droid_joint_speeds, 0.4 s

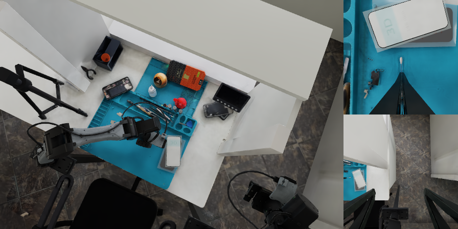R joints -13 78 99 -85 -7 -12, 275 -445 317, 46 1 -89, 0 -100 -1, 98. L joints -50 127 93 -38 15 32, 281 2 22, -1 -38 -93, -99 -10 6, 1. Camera 236 -111 1098, 18 8 -98, 42 -91 0

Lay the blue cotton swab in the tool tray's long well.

[0.00, 0.00, 0.00, 0.00, 0.00, 0.00, 0.00, 0.00, 0.00, 0.01, -0.01, 0.00, 0.00, 1.00]
